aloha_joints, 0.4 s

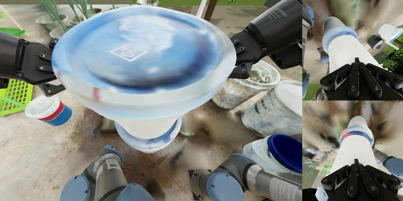R joints -63 -63 -88 -94 123 120, 288 -137 587, 6 65 -75, -99 -4 -11, 0. L joints -38 -57 -79 -158 48 -21, 283 159 583, 35 -65 -68, 90 3 43, 0. Camera 76 -1 767, 57 -1 -82, -1 -100 0
[-0.655, -0.986, -1.383, -2.765, 0.839, -0.366, 0.00, -1.091, -1.099, -1.540, -1.636, 2.155, 2.095, 0.00]

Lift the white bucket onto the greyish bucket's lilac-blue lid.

[-0.667, -0.966, -1.430, -2.734, 0.831, -0.379, 0.00, -1.097, -1.089, -1.579, -1.607, 2.164, 2.087, 0.00]
